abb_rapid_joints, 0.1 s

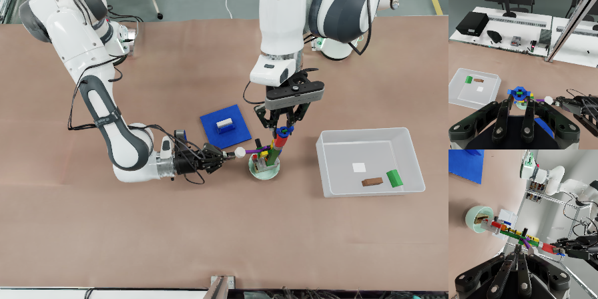R joints 23 50 4 -81 98 107 116, 598 41 227, -14 99 -5, -37 0 93, 0. L joints -70 8 33 -105 22 129 -62, 582 175 375, 47 10 -88, 24 -97 1, 31. Camera 871 50 1022, -35 -4 -94, 0 100 -4
T_ROB_R: MoveAbsJ [23.4,49.7,4.1,-81.0,98.3,107.5,116.3], vmax, fine, tool0;
T_ROB_R: g_MoveTo 0.4;
T_ROB_L: MoveAbsJ [-70.1,7.9,32.9,-104.5,22.1,128.7,-61.6], vmax, fine, tool0;
T_ROB_L: g_MoveTo 31.2;

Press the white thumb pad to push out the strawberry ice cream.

T_ROB_R: g_MoveTo 0.0;
T_ROB_L: MoveAbsJ [-70.2,6.7,33.0,-106.4,22.5,130.1,-62.7], vmax, fine, tool0;
T_ROB_L: g_MoveTo 0.0;
